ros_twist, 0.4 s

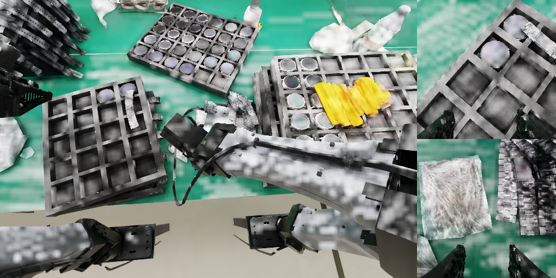R 275 -54 53, 63 -21 -75, -28 -96 4, 35. L 334 349 196, 53 -40 -75, -59 -81 1, 48. Camera 51 -2 547, 38 -6 -92, -7 -100 3

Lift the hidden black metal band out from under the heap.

right_twist: {linear: {x: -0.007, y: -0.020, z: -0.018}, angular: {x: -0.01, y: 0.00, z: -0.04}}
right_gripper: {position: 0.036}
left_twist: {linear: {x: 0.000, y: 0.000, z: 0.000}, angular: {x: 0.00, y: 0.00, z: 0.00}}
left_gripper: {position: 0.047}
